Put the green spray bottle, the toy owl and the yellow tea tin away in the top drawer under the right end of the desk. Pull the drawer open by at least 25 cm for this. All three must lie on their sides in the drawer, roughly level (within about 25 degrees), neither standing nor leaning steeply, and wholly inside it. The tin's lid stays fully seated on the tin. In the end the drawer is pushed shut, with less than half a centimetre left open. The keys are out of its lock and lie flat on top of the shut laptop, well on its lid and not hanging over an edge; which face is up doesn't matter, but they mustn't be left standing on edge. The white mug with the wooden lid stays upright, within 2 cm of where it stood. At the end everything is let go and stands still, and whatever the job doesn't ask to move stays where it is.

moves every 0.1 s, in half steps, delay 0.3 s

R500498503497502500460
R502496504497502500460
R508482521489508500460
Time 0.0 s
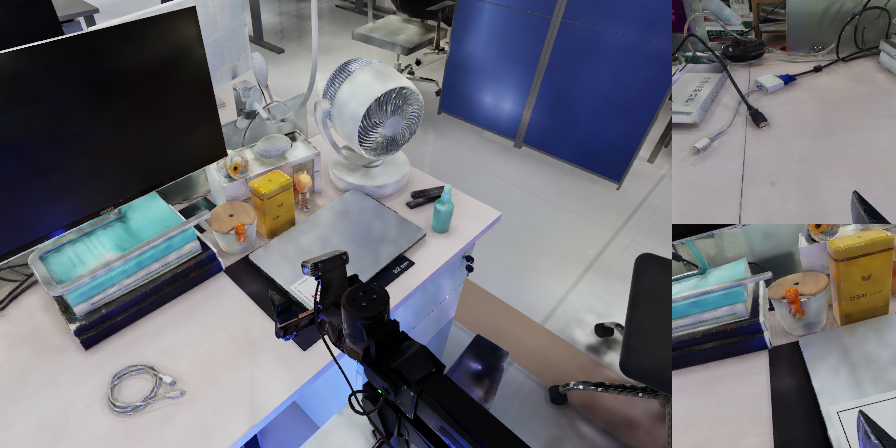C543 R481648372437517576578521559088 L371651271440519578579501561087

R513468533479514502476
R528454555464526507488
R540448569451536509500
R565470568443548521500
R586496557440556529500
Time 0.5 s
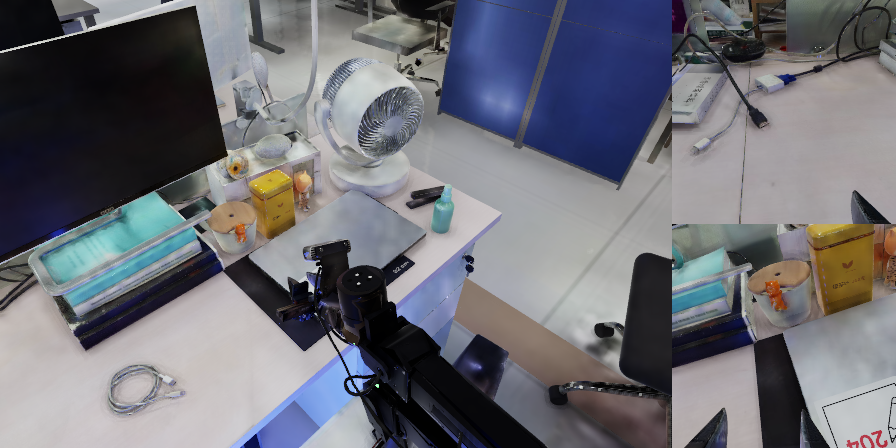C543 R483646377444528578582526550032 L371651271440519578579501561087

R602518542442560536500
R606524535447562541500
R606526532450562543500
R606524535452562543500
R609526535454562544500
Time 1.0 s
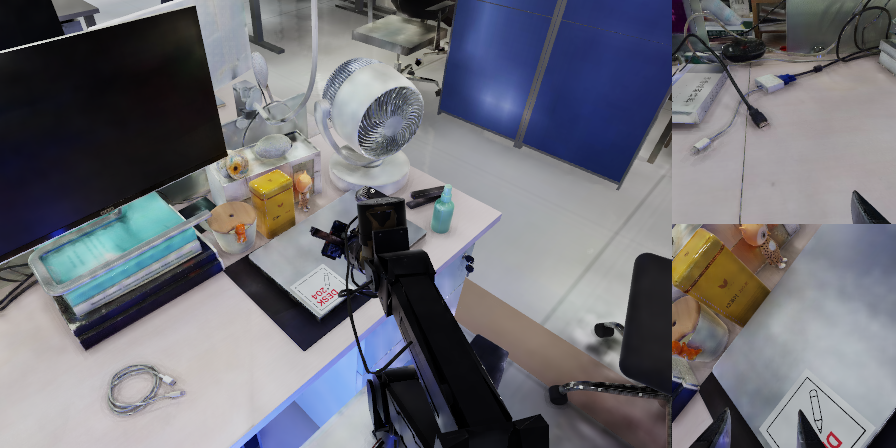C543 R504642392471555578584554493031 L371651271440519578579501561087

R611524536455564546500
R615530537457564550500
R618532537460562553500
R619536536464562554500
R619538536468562555500
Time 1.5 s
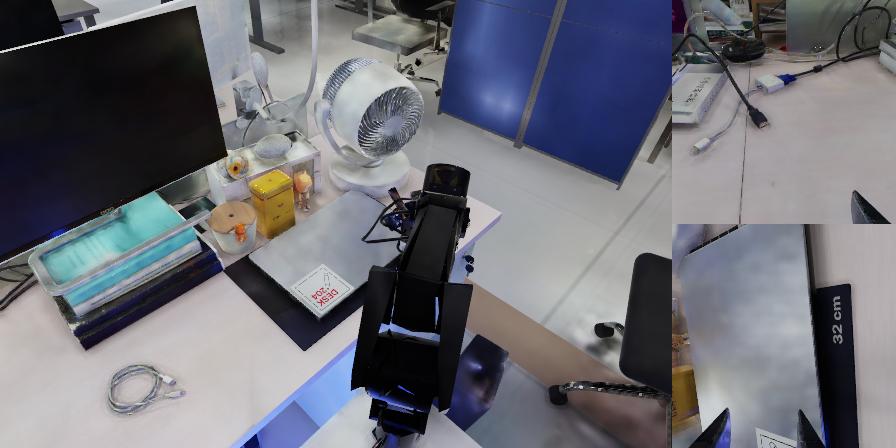C543 R532649402487577562541562433031 L371651271440519578579501561087

R619540536474560558500
R619542536476560559500
R608550539477554558500
R595558541480550555500
R571572541481540550500
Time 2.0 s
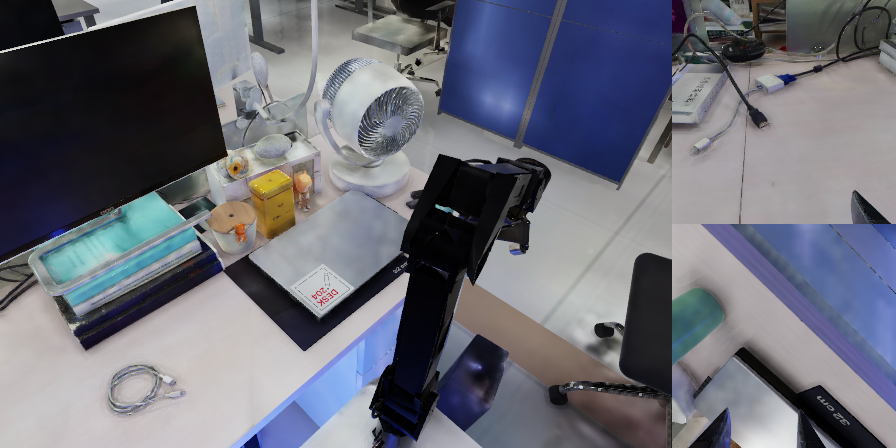C543 R563659412479585549476544413030 L371651271440519578579501561087

R553578543484534545500
R533582541486524539500
R523580540490520534500
R514564532493514529500
R510548525493512523500
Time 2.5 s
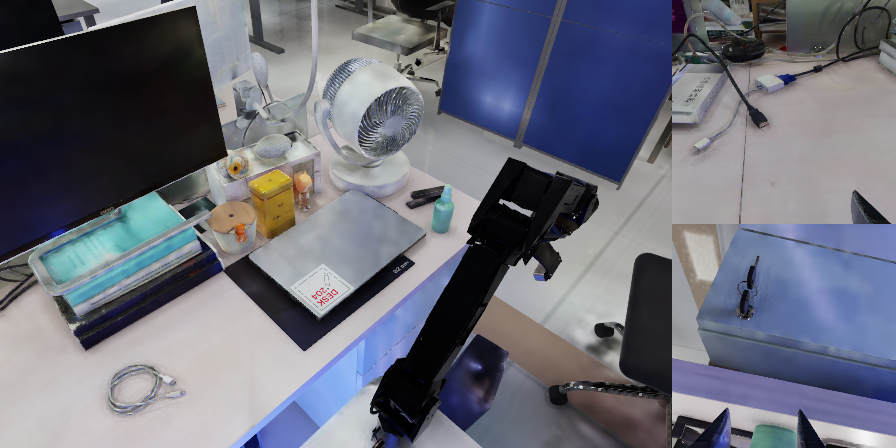C543 R585676422466582546438517424030 L371651271440519578579501561087

R503522514495506514500
R497506506498504509500
R494496503499502507500
R496492502
R493494499
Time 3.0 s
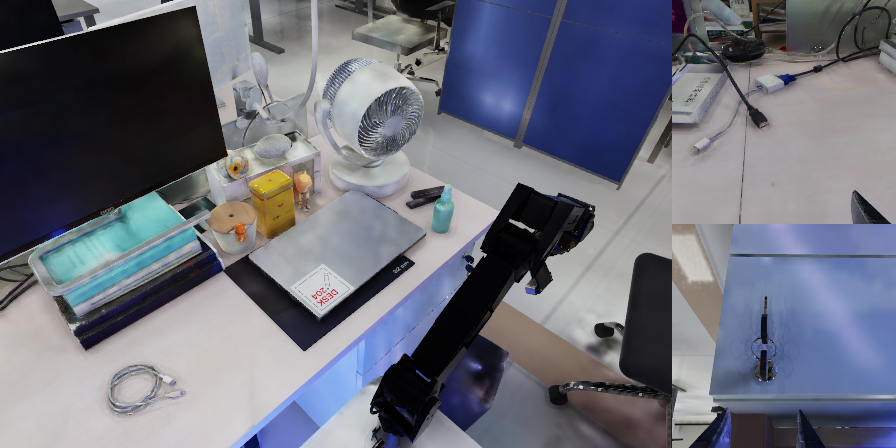C543 R589692430456578545428500430030 L371651271440519578579501561087

R493494499
R494494497
R494494497
R493494499
R493494499
R493494499
R494494497
R494494497
R496494499
R496494499
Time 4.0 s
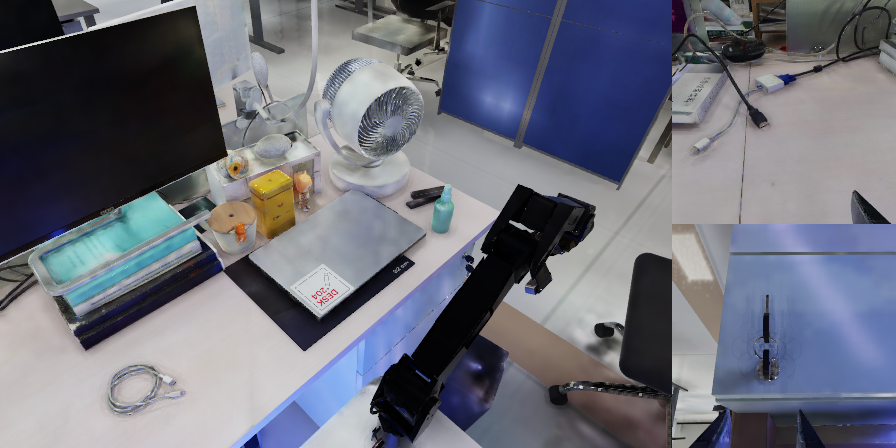C543 R589692430455577545428499431030 L371651271440519578579501561087

R496496499
R496496499
R497494500
R497496500
R496496499
R496496499
R496496499
R496496499
R496496499
R496496499
R497496500
R496496499
R492500506
R488506513
R479522532
R468536547
R467538545
R476532535
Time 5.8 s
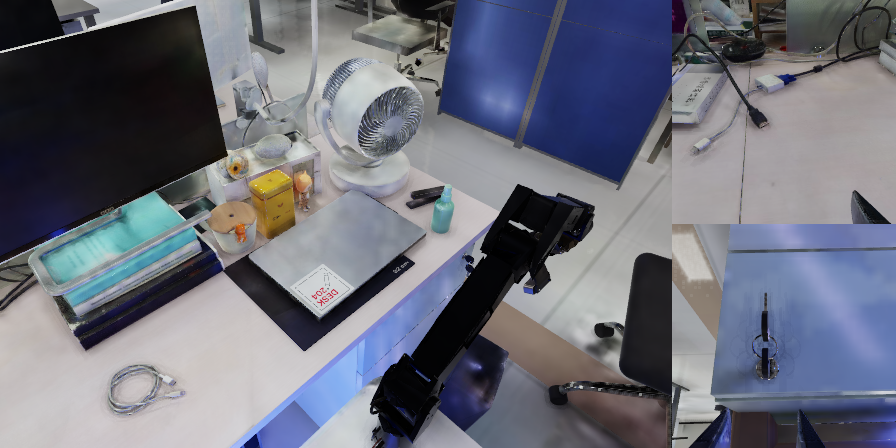C543 R589692430455577545427498431030 L371651271440519578579501561087

R486526525
R492524514
R495516509
R496510504
R499504501
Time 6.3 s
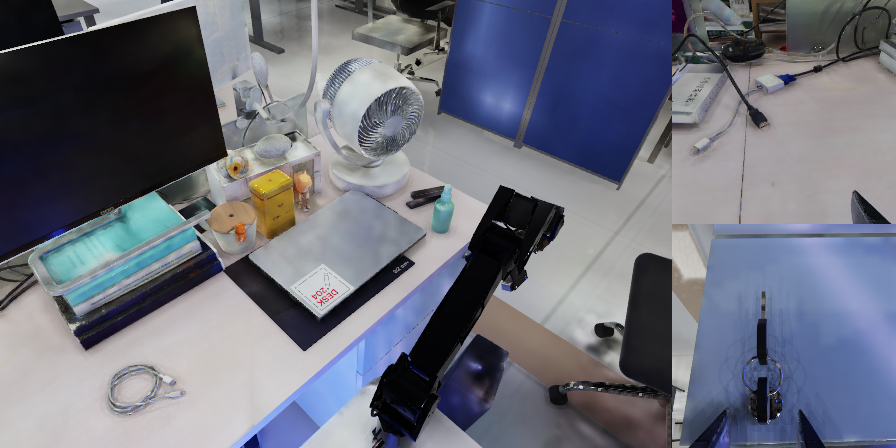C543 R582701439454577545428498430030 L371651271440519578579501561087

hold
hold
hold
R500502500499500499470
R500502500499500499470
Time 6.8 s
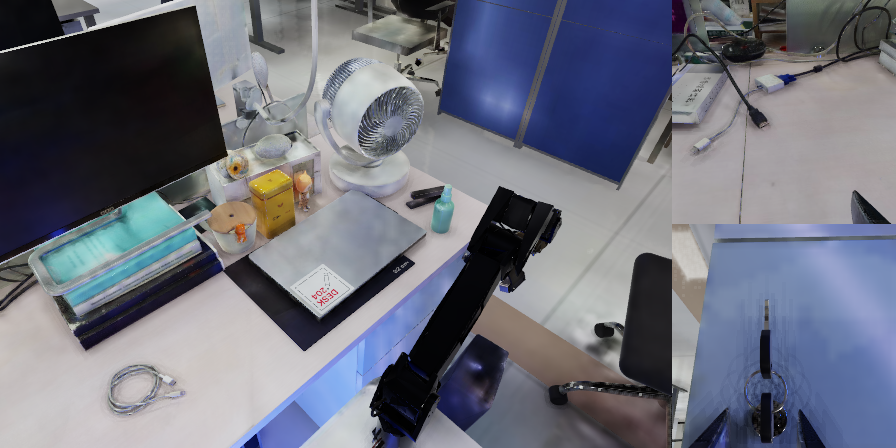C543 R581703440454576546428498431030 L371651271440519578579501561087

R500502500500500500484
hold
hold
hold
hold
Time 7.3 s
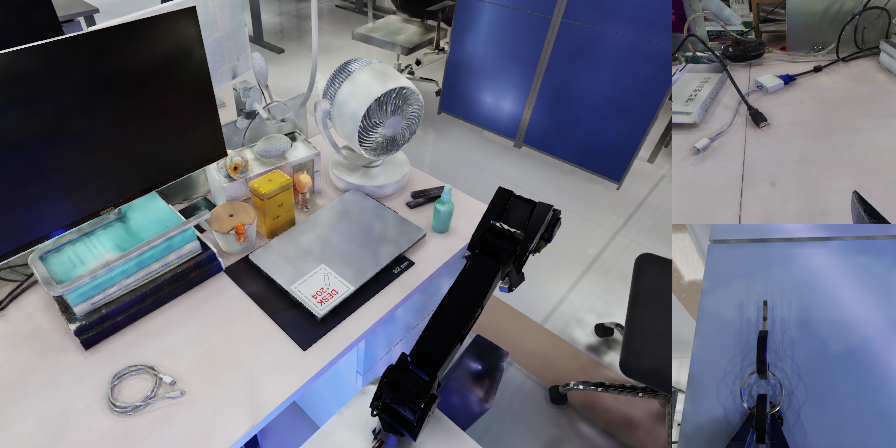C543 R581703440454576545428497431004 L371651271440519578579501561087

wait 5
R504500501
R504500498
R510500493498500496497
R514500488497500494497
R524502476493500490497
R534502466490500488497
R550502448484502485497
R564502431479502481497
R573504420475502477497
R578504414473502473497
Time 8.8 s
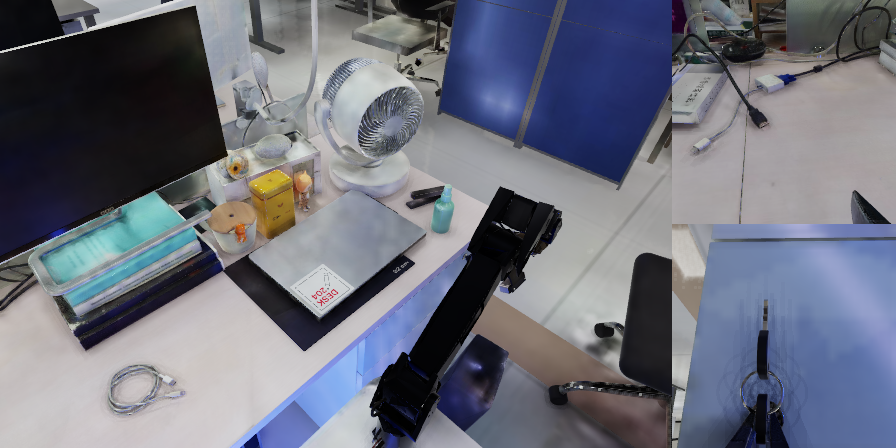C543 R581703440454576545428498430004 L371651271440519578579501561087

R577504416472502472497
R577504419472502472497
R576502420473502473497
R577502419472502472497
R578502417472502472497
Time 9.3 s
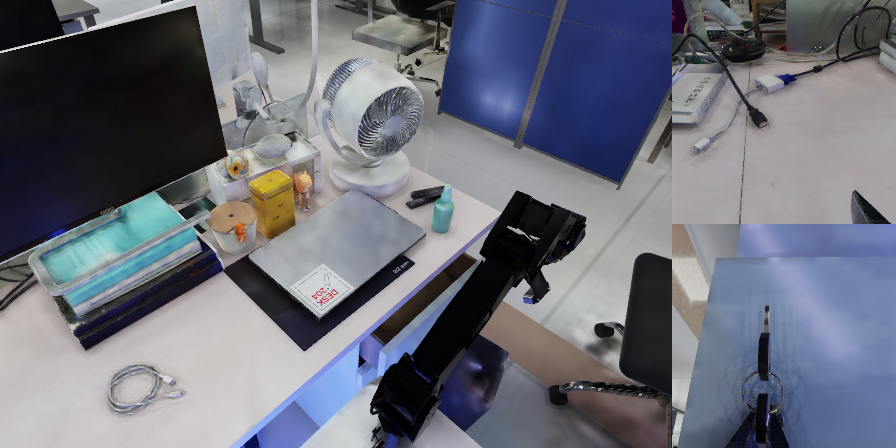C543 R592703428461583539428499431004 L371651271440519578579501561087

R581502414469502472497
R583502413468502470497
R584500411470502470497
R583500413472502472497
R583500413470502470497
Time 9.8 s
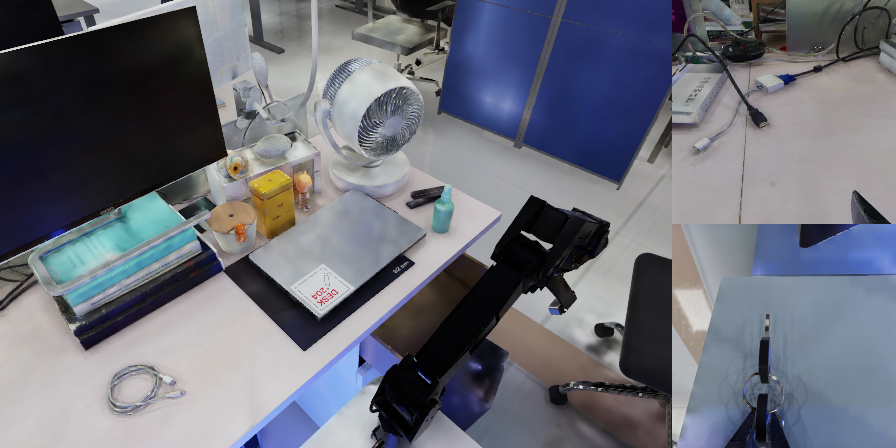C543 R601703419468589532428499431005 L371651271440519578579501561087

R583500413470502470497
R583500413470502470497
R584500411470502470497
R585500410469502469497
R585498410468502470497
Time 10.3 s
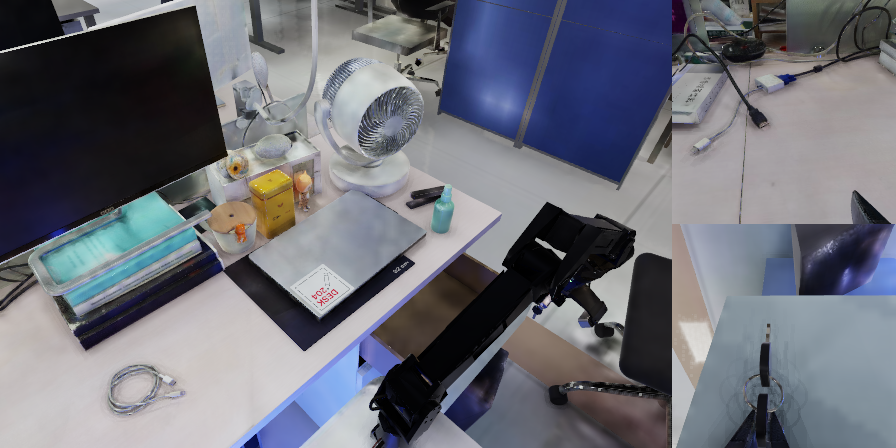C543 R612703407478595523428500431004 L371651271440519578579501561087

R587498408468502470497
R587498408469502469497
R587498408469502469497
R584498411467502467497
R581498414466502469497
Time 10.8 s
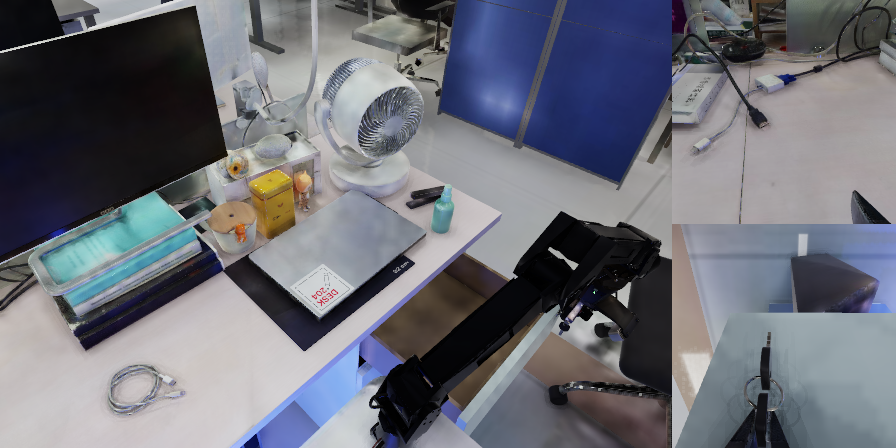C543 R625704395489598513428501431004 L371651271440519578579501561087

R579498420468502470497
R574496422468502470497
R573496423468502470497
R575496425466502469497
R575496425466502469497
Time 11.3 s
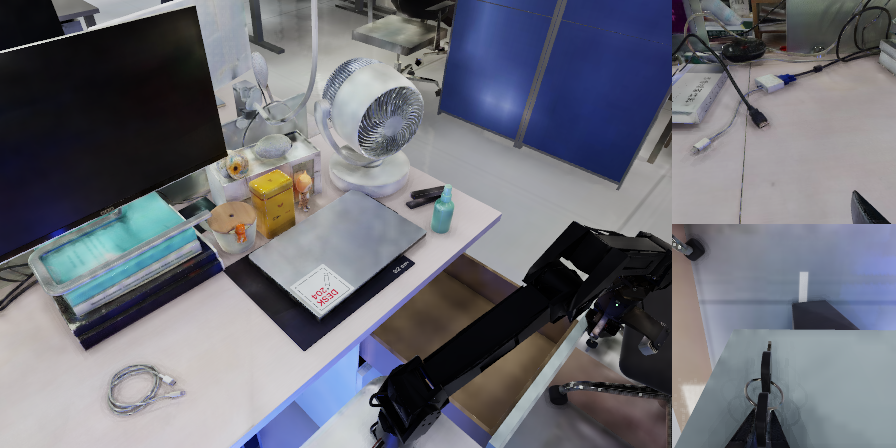C543 R634704385498600505428502431004 L371651271440519578579501561087

R575496425467502467497
R565496432472502472497
R565496432472504472497
R546496447478504480497
R503496479490500499497
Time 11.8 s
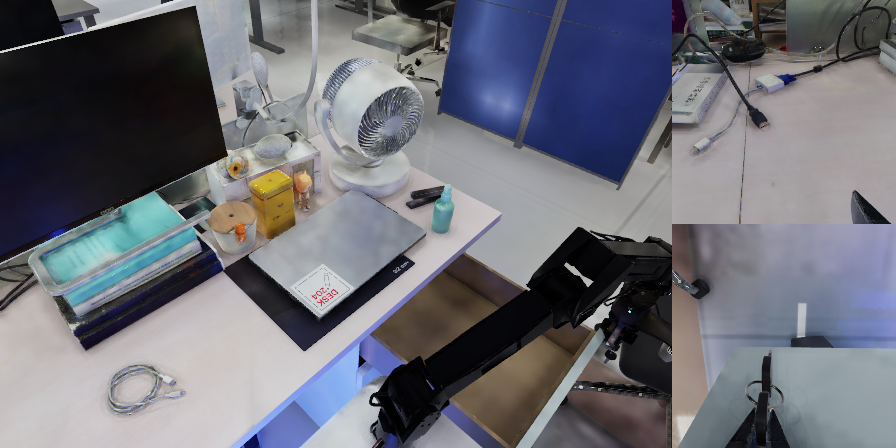C543 R641704378507600495428502430004 L371651271440519578579501561087

R491496495494498503497
R490496496
R493496493
R493496493
R493496490
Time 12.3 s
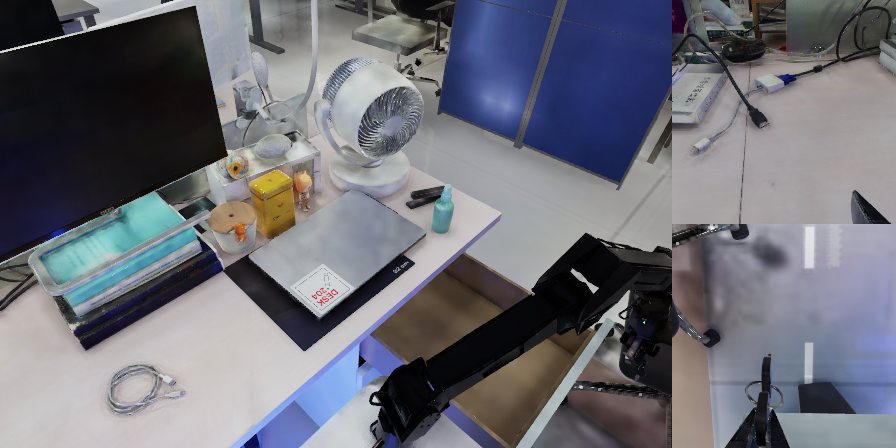C543 R651704369521597484427504431004 L371651271440519578579501561087

R494494492
R494494492
R493494490
R493494490
R493494490
R493494490
R493494490
R493494490
R494494492
R494492492
R494492492
R494494492
R494492492
R493494490
R493494490
R493494490
R493494490496500504497
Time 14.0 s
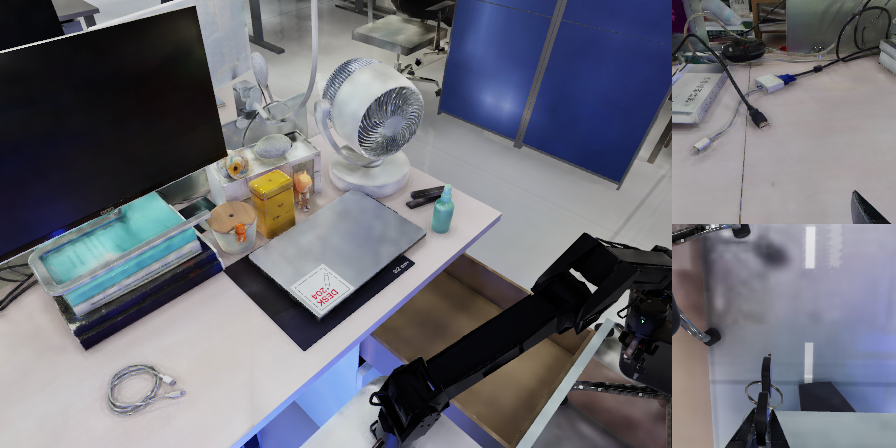C543 R651704370521596484428505431004 L371651271440519578579501561087

R493494490496500504497
R490494491496500504497
R490496491496500504497
R491496492
R493492493
R491492492
R490488491
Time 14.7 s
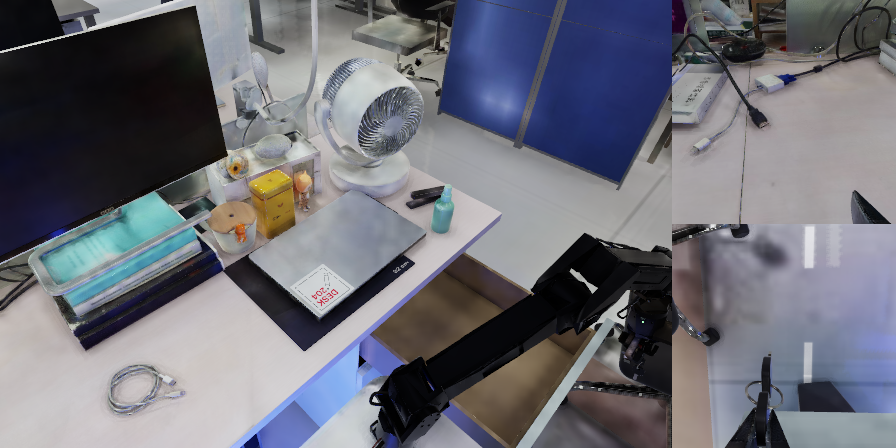C543 R650705370521597484428504431004 L371651271440519578579501561087

R487482488499500504497
R474446481507502504497
R466412477516504504497
R456378474524504503497
R442368471529502504497
R417376489529496504497
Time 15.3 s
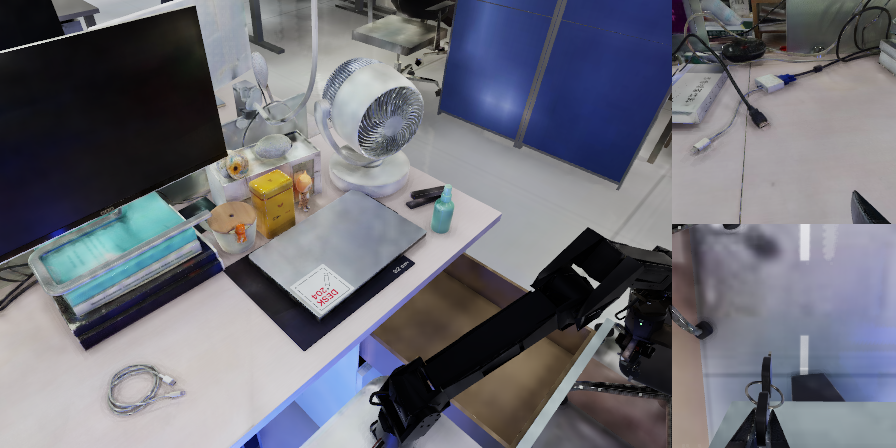C543 R647704368517597485427503431004 L371651271440519578579501561087

R400386509526490502497
R386408536521484498497
R379422555520480493497
R378432562517478491497
R379436560515480489497
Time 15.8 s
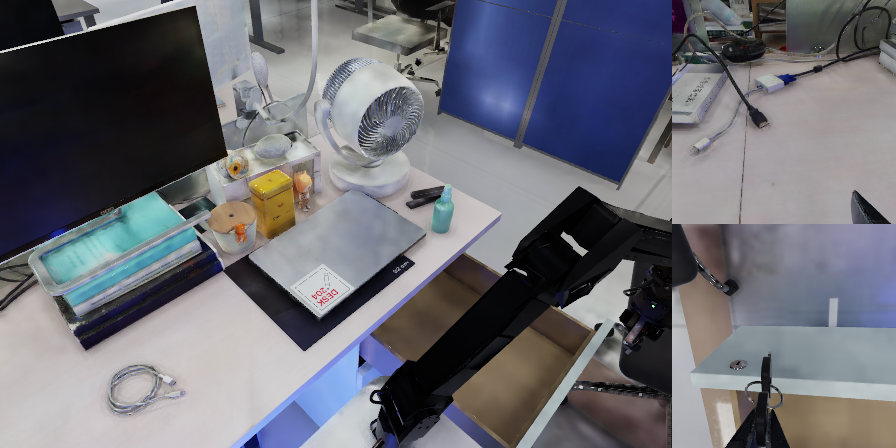C543 R633676364517598507426517435004 L371651271440519578579501561087

R381438559515480489497
R381440559515480489497
R379444558515480489497
R378446556515480492497
R374454555517478494497
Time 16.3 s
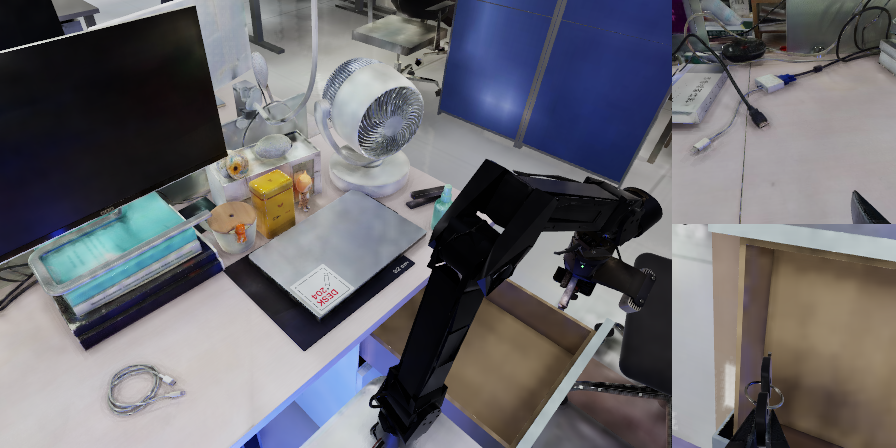C543 R602658380523594526443535426004 L371651271440519578579501561087

R371462552518476492497
R369474551520474493497
R372480548520472493497
R370492547521470495497
R369498545524466495497
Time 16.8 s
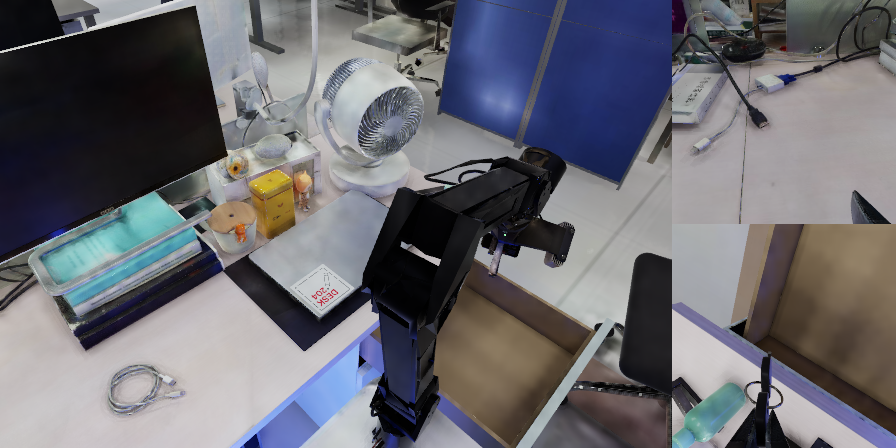C543 R571646396523586545463550422004 L371651271440519578579501561087

R370508544527464497497
R370512544527464497497
R370512547528462499497
R370512547530462497497
R390524543525468499497
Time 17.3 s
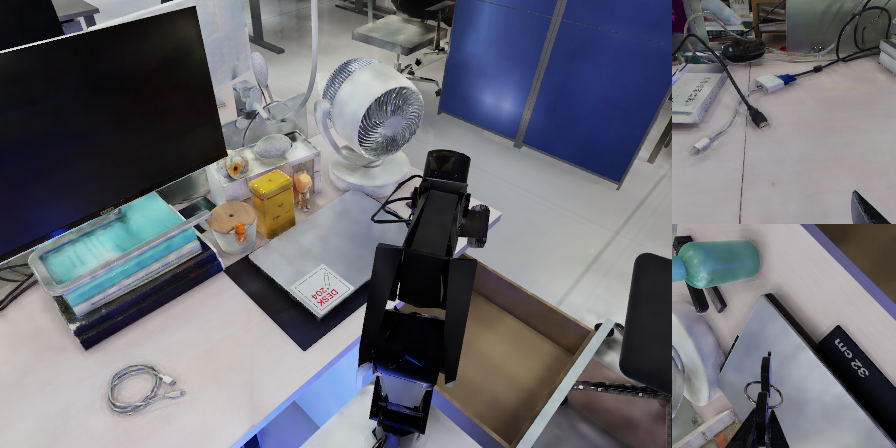C543 R538647407508575565488566426004 L371651271440519578579501561087

R408538538521476498497
R445546528513488498497
R468548523507496498497
R486540515
R491532510
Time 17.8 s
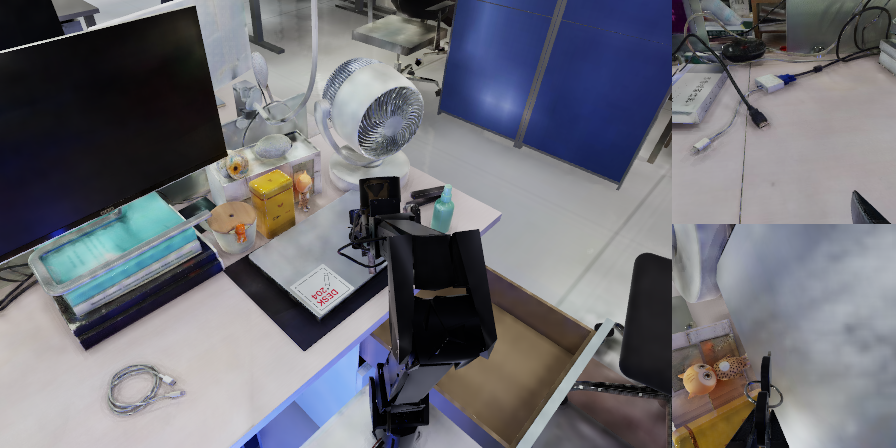C543 R511654416488563577507578437004 L371651271440519578579501561087

R496516507
R499508504
R501502501
R504502498
R504500498
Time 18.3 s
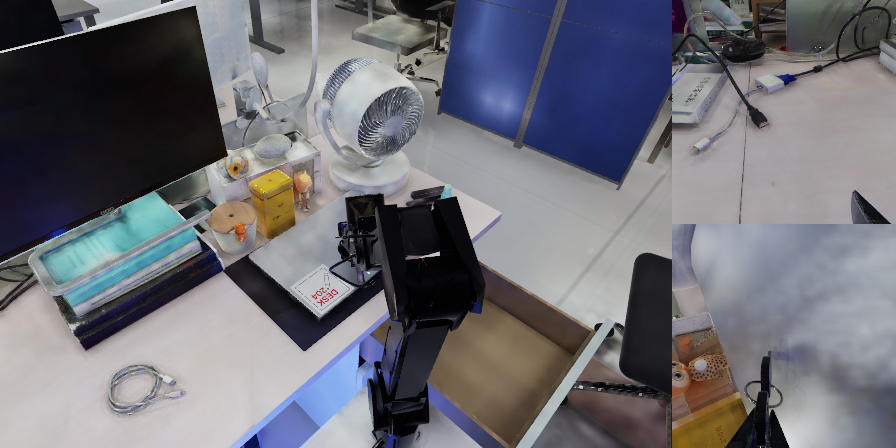C543 R506664419487561578509579440004 L371651271440519578579501561087

R504500498
R504502498
R504500498
R504500498
R504500498
R504500498
R504500498
R504500498
R504500498
R504502498
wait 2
R501500499500502500540
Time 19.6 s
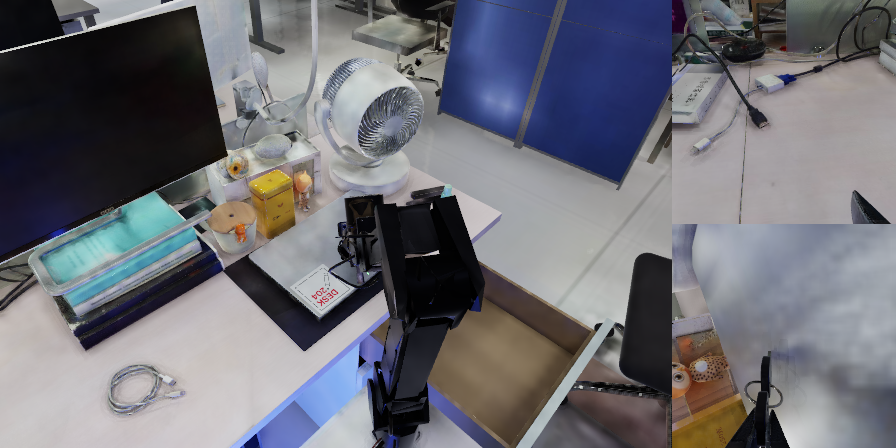C543 R506664419487561578509580440004 L371651271440519578579501561087

R501500499500502500540
R501500499500500500530
R499502499500500500510
hold
hold
